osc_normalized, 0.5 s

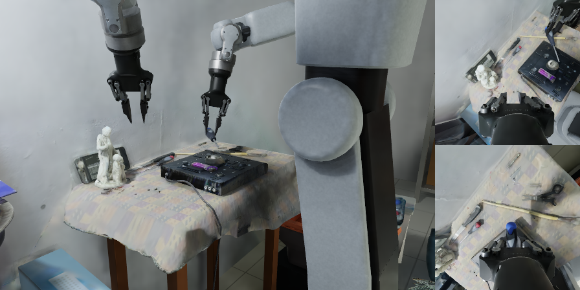R 442 -129 91, 0 25 -97, -67 -72 -18, 26. L 399 182 190, 27 -32 -91, -76 -65 0, 28. Camera -238 682 352, 60 -75 -27, -78 -63 0

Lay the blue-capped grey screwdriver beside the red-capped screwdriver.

[0.147, 0.152, -0.002, -0.034, 0.041, -0.518, 0.77, 0.000, 0.000, 0.000, 0.000, 0.000, 0.000, 0.45]
